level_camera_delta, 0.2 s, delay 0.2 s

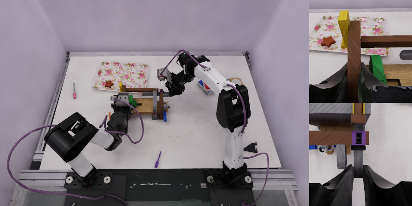R 82 843 584, -63 78 -1, -2 0 100, 13. L -140 826 538, -2 -1 100, 100 1 2, 14. Camera 952, 0 85 53, 100 0 0

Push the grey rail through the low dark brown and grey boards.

R496500501499501500497 L500500500500500500486
